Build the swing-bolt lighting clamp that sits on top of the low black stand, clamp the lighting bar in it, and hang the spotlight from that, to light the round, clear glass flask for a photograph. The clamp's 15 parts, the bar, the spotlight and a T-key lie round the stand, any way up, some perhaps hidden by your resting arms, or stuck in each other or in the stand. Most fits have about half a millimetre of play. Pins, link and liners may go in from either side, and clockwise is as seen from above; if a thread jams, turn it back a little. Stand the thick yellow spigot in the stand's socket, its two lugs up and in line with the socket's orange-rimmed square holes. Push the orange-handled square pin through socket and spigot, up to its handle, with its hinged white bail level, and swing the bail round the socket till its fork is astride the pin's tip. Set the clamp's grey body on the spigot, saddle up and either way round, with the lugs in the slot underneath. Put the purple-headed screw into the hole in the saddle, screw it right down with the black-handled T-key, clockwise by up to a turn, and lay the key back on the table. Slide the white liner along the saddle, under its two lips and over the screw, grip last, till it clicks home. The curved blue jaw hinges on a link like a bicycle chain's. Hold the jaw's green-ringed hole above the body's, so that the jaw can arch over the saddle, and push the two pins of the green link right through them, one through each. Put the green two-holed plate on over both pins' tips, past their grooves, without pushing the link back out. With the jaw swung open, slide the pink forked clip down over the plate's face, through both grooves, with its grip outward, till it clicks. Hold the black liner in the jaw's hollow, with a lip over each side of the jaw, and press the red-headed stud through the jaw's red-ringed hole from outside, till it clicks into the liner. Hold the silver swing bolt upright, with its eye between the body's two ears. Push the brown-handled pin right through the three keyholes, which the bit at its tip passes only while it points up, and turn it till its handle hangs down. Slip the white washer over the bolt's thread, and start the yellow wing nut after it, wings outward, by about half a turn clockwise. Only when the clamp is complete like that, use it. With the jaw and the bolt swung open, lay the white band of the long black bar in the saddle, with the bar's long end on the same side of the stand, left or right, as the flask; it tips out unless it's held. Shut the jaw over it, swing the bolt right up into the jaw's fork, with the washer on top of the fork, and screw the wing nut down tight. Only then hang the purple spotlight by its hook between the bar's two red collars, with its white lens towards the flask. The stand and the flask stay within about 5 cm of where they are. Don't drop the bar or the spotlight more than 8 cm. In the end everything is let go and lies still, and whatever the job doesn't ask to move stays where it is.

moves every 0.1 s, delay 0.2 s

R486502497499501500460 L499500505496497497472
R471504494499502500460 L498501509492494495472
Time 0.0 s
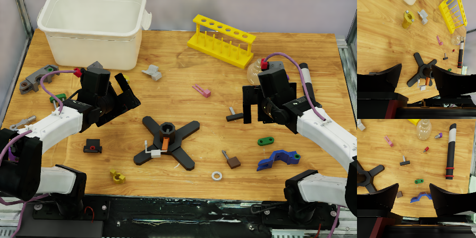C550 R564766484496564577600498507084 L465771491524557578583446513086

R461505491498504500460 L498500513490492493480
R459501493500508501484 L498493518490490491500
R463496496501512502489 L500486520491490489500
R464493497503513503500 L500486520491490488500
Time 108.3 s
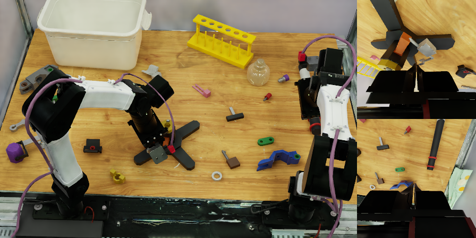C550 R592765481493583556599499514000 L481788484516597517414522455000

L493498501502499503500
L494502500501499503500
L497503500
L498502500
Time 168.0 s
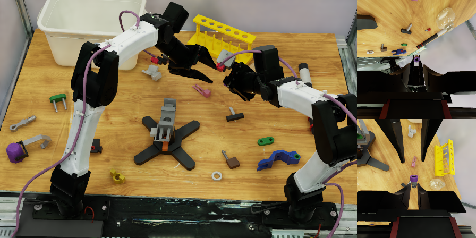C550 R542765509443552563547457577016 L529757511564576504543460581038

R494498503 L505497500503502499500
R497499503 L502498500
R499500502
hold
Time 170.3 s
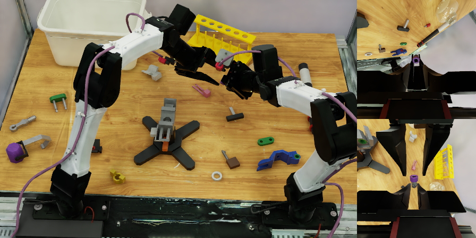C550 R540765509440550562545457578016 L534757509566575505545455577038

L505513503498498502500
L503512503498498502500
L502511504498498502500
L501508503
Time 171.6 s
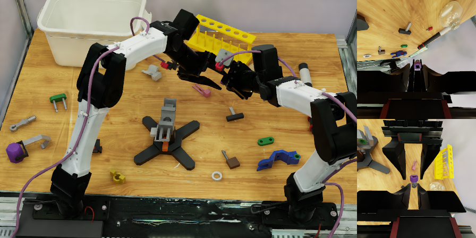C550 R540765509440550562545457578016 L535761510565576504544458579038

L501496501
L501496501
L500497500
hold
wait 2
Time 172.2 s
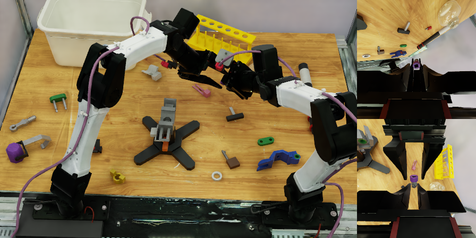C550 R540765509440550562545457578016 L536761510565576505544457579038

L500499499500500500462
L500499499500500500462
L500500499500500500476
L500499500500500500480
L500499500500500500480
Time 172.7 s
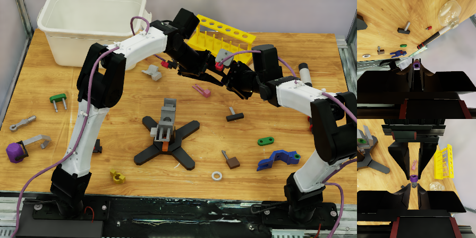C550 R540765509440550563546457578016 L536761510565576505544457579021

L500499500500500500480
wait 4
R499500500500500500514
R499500500499500500512
R500500500500500500511
hold
hold
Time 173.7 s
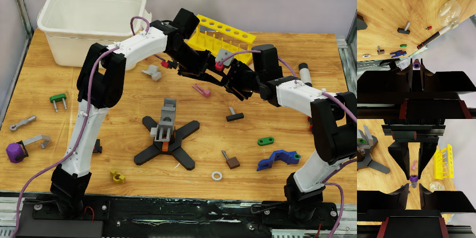C550 R540764510440550563546457578027 L536761510565576505544457579021

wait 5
R504495494
R509489489
R513482478500500499500 L496491493504503505490
R515480471500499497500 L493481486509506509490
R505494467501494491500 L489480479513509514490
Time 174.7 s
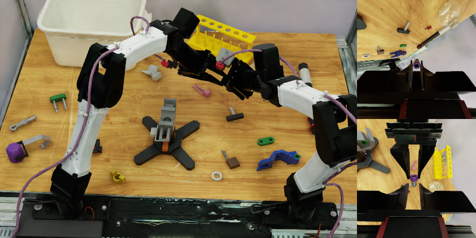C550 R541760508440548564546456577027 L536760510565576505544457579021

R495512467502491485500 L485483475515512517490
R493523476500492486500 L479487473516513519490
R496527484497495489500 L475489476517514520490
R499525485500496487500 L471493478517514520490
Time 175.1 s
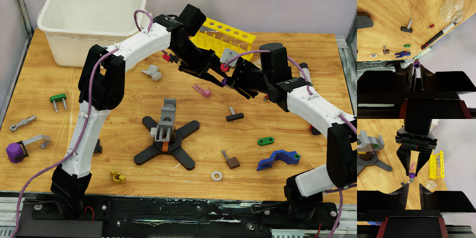C550 R540755499438548563537448577027 L535756504555583508557456570021

R494523481504494484500 L470494479516515520490
R488526473506490481500 L468495480516516520490
R486526471507489479500 L468495481516516521490
R490525473508490478500 L466495482515517521490
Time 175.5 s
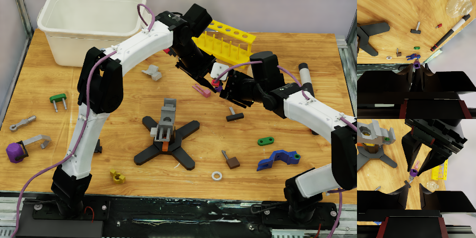C550 R536759493440553560525442577027 L530755497540591513573460556021

R491525475509490477500 L466494483515517521490
R492526475510490477500 L464494485514518521490
R492525475510491477500 L463494487514518521490
R492525476510491477500 L462495488514518521490
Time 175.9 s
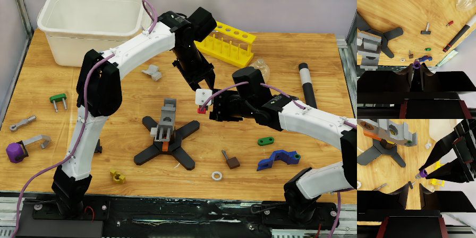C550 R530764484441558556503432573027 L523755491526595518587469539021

R492523477511491477500 L461495488514518521490
R493525478511491476500 L460497488513518522490
R494528478510492475500 L458501488511518524490
R494528478511492475500 L457504489510518525490
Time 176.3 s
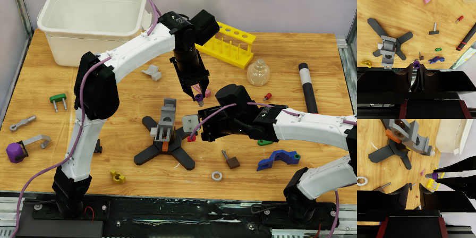C550 R523768474444562555478425562027 L515753486513595527596481519021

R494527478511492475500 L457507491510518526490
R501521487509495481500 L457508492510518525490
R507516496506499487500 L458506493510517524490
R511510503504502492500 L464509496509515520490
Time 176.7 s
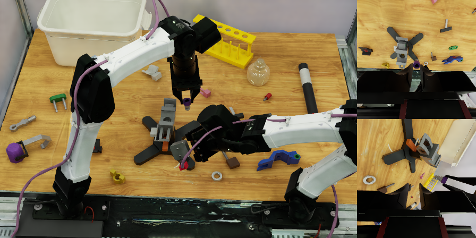C550 R518773466449567554458426552027 L508754483501594533600497504021

R511509504502503494500 L470512499507511517490
R509510502501502494500 L476514502506509514490
R509511501500502494500 L483512504505506510490
R508510501500501495500 L487510505505505507490
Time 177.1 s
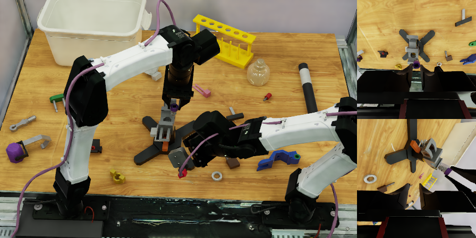C550 R518773467451566556457425550027 L501757481492592537599512492021

R506509500500501495500 L490508504504503505490
R504506500 L491509504504503504490
R501502500 L492509503503502503490
L492511502503502503490
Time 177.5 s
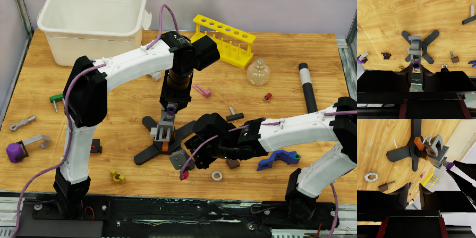C550 R520776467455568557454427551027 L500760481490592539598515490021

L492507502503502503490
L492504502503502503490
L492501502503502503490
L491501502503501504490
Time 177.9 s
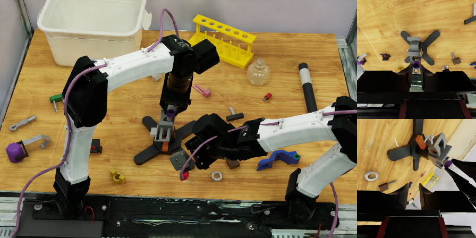C550 R521776467455569558454427551027 L500762481490591539598515489021

L490501501502501504490
L491501501502501504490
L494501501
L497500501
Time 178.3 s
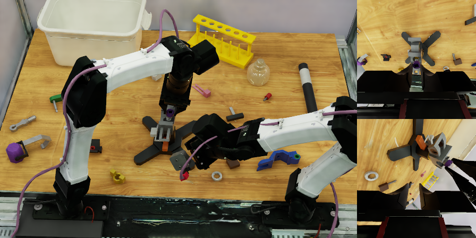C550 R521776467455569558454427551027 L498763481489591541598517489021

hold
hold
hold
hold
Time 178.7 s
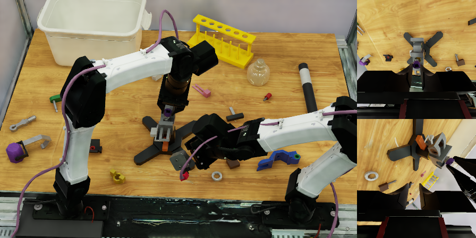C550 R521776467455569558454427551027 L497763482488590542598519489021

L501503499
L502506498
L502506499
L502505499
L502503500
L501503500
L501503500
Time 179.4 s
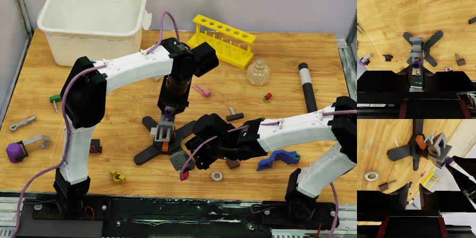C550 R521776467455569558454427551027 L498763481488590542597519488021

L501503500
L501502500
L501502500
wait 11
L500504500501500500490
L500507500
L500507500
L501505501
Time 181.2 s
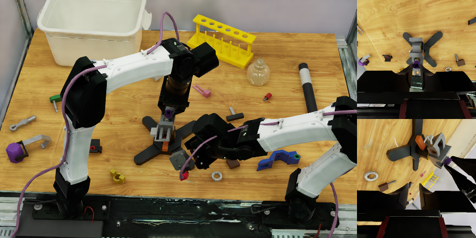C550 R521776467455568558454427551027 L498765481487590542597519488021

L501504502
L500505501
L500505501
L500502501
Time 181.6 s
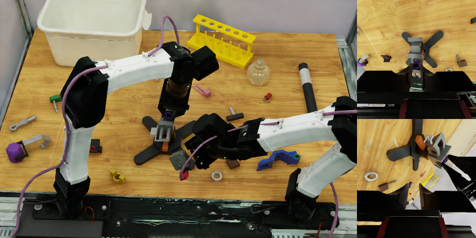C550 R521776467455568558454427551027 L498767481487590542597519488021

hold
L500499501
L500498501
L500498501
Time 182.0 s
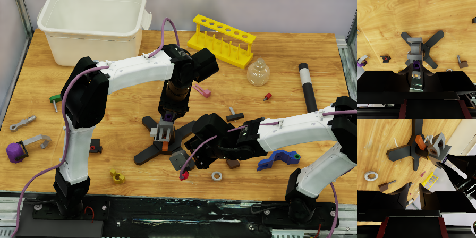C550 R521776467455568558454427551027 L498768481488590542597519488021

L500498501
L499498501
L499498501
L499498501
L499498501
L499498500
hold
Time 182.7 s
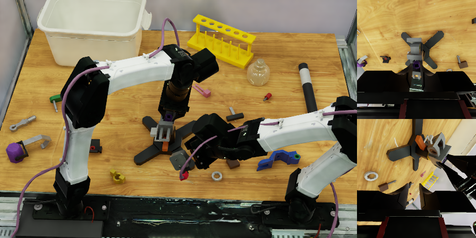C550 R521776467455568558454427551027 L498768481487590542597519488021

hold
L500498500
L500498500
L500498500
L500498500
L500498500
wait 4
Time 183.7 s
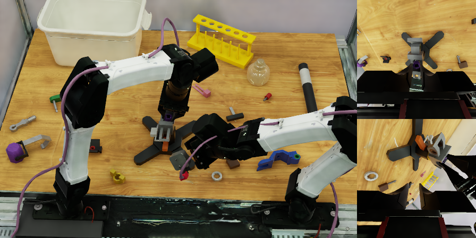C550 R521776467455568558454427551027 L498768481488590543598519488021

hold
L500500501
L499500502500499499490
L499501502
hold
L500502500
L500502500
L500503500
L500503500
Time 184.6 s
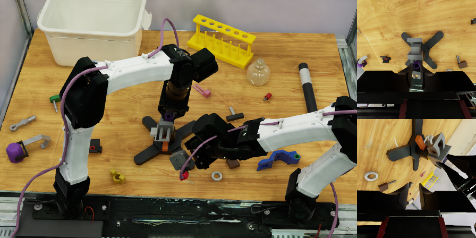C550 R521776467455568558454427551027 L498768481488590543598519489021

L502503500
L503502499
L504502499
L503502499
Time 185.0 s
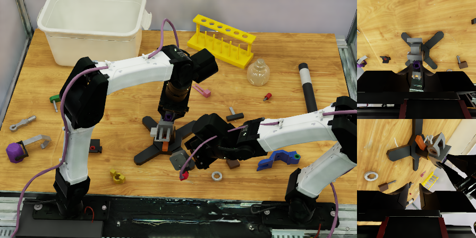C550 R521776467455568558454427551027 L498768481488589543598518489021

L502502501499500499490
L501502501499500497490
L501502501499500494490
L500502500498500492490
L500501500498500490490
L500501501497500489490
L500503501496501490490
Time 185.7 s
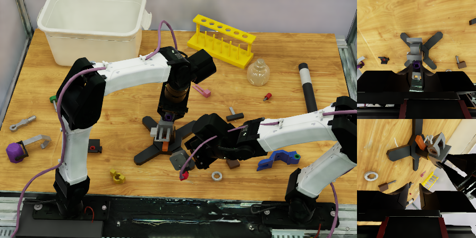C550 R521776467455568558454427551027 L498768481492589544598514490021

L500503501496502490490
L500504501496502491490
L500504501496502491490
L501503500497503494490
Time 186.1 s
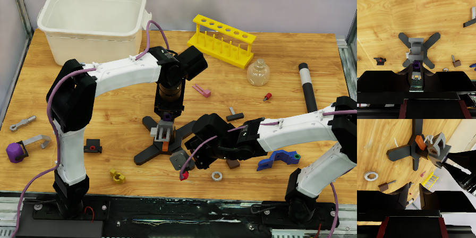C550 R521776467455568558454427551027 L497768481500590543599504491021

L501503500497503496490
L502503500497503498490
L502503500497502498490
L502503500497502498490
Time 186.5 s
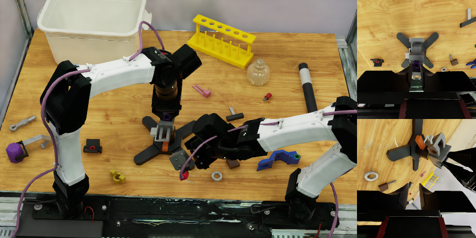C550 R521776467455568558454427551027 L496768481504590543599500490021

L501503500
L501503500
L501502500
hold
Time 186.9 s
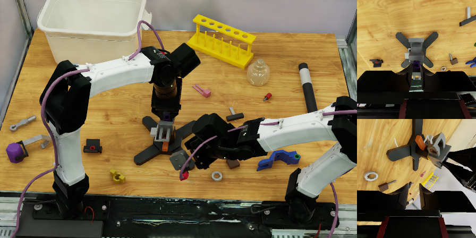C550 R521776467455568558454427551027 L496769482506591540599499488021

hold
hold
L501500500500499500514
hold
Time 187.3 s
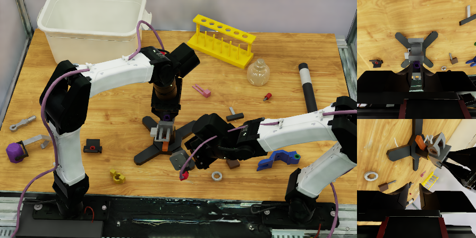C550 R521776467455568558454427551027 L496769482506591540599498488021

hold
L501501500500499500492
L501500500500499500490
L501500500500500500492
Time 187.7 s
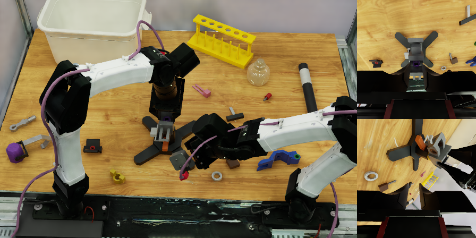C550 R521776467455568558454427551027 L497769482506591540599498488029

hold
hold
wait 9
L500500500500500500513
L500500501501500500513
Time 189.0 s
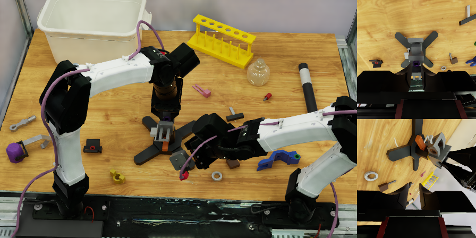C550 R521776467455568558454427551027 L497769482506591540599498488026

L500500501501500500510
hold
hold
hold
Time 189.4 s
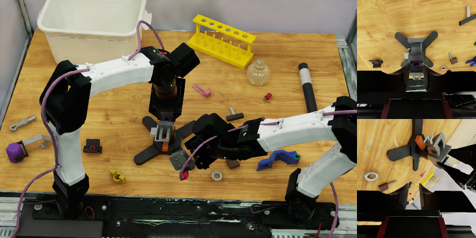C550 R521776467455568558454427551027 L497769482507591540599498488037

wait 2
L499501501497500501500
L499501501493500502500
L499501501490500502500
L499499501488500502500
L496498500487500502500
L496497498487501502500
